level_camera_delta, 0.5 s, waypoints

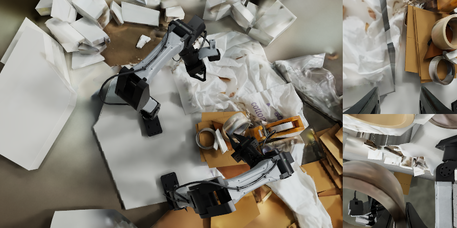R 222 883 132, -48 47 74, -74 22 -63, 12. L 121 878 370, 50 79 -35, 13 -47 -88, 40. Camera 1113, 0 97 23, 100 0 0

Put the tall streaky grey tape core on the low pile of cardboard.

R507483506513499491493 L497497498505502501501
